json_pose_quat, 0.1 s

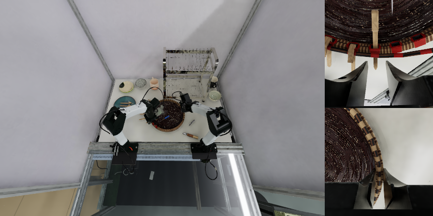R 327 -171 46, 52 10 -85, 21 -98 2, 14. L 211 131 59, 2 -10 -99, -89 -46 2, 35. Camera -190 -4 979, 50 2 -87, 1 -100 -2
{"right": {"position": [0.327, -0.171, 0.046], "rotation": [0.022, -0.955, -0.105, -0.276], "gripper": 0.014}, "left": {"position": [0.211, 0.131, 0.059], "rotation": [0.036, 0.855, -0.517, 0.035], "gripper": 0.035}}

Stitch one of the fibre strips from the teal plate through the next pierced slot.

{"right": {"position": [0.325, -0.174, 0.044], "rotation": [0.013, -0.958, -0.107, -0.267], "gripper": 0.000}, "left": {"position": [0.207, 0.137, 0.051], "rotation": [0.026, 0.855, -0.517, 0.024]}}
